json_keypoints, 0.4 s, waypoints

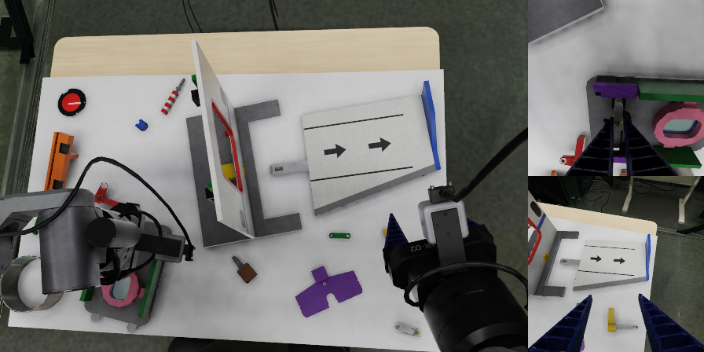R 244 -319 201, 72 19 -67, 26 -97 0, 60. L 207 135 33, 4 5 -100, -99 14 -3, 14. Camera 155 -203 856, 21 13 -97, 3 -99 -13
{"right": {"points": [157.8, -342.7, 281.0, 233.8, -280.8, 201.0, 254.5, -358.1, 201.0]}, "left": {"points": [202.4, 129.3, 153.1, 190.4, 137.2, 32.7, 224.1, 132.5, 33.9]}}

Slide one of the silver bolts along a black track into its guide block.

{"right": {"points": [157.7, -342.6, 281.2, 233.6, -280.4, 201.2, 254.5, -358.1, 201.1]}, "left": {"points": [204.3, 138.8, 154.0, 193.4, 146.8, 33.7, 225.2, 142.3, 34.8]}}
